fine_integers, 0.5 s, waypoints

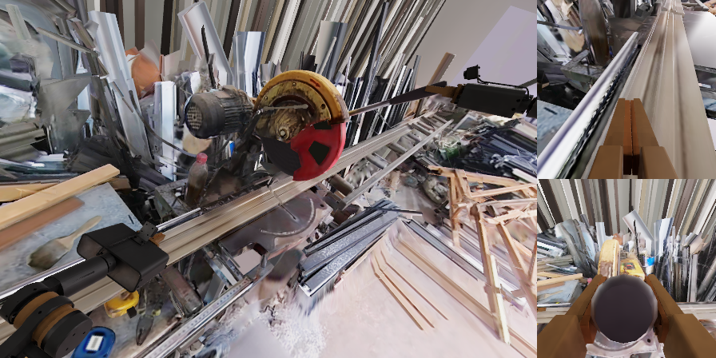R 698 -628 617, 89 36 -28, 37 -93 1, 25. L 737 -98 128, 60 -69 -42, -76 -65 0, 0. Base. Head -30 42. Camera 339 -16 677, 64 -51 -58, -38 -86 33
69797,-62798,61712,-23081,-4530,-17275,2482,73698,-9824,12848,21124,-9702,13568,0,0,0,0,-5222,7320

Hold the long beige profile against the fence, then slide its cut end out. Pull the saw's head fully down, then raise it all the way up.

63201,-65345,52712,-21093,-4531,-19339,0,73723,-9814,12849,21209,-9732,13479,0,-2,0,-1,-5205,7335
